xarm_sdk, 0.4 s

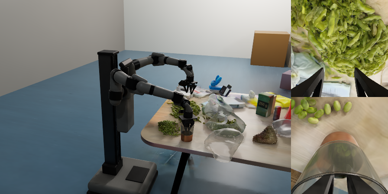R 550 -244 70, 1 0 -100, 84 54 1, 17. L 489 195 172, 0 -1 -100, -85 52 0, 44. Base. Camera 748 -1728 830, -29 89 -34, 95 31 0
right.set_servo_cartesian([550.5, -244.3, 70.2, 179.7, 0.4, 122.5])
right.set_gripper_position(161)
left.set_servo_cartesian([488.7, 195.3, 172.1, -179.9, -0.3, -121.3])
left.set_gripper_position(418)
base.move(0.0, 0.0, 0.0)

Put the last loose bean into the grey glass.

right.set_servo_cartesian([546.6, -235.2, 114.5, 180.3, 0.5, 129.2])
right.set_gripper_position(235)
left.set_servo_cartesian([488.7, 195.3, 172.1, -179.9, -0.2, -121.2])
left.set_gripper_position(423)
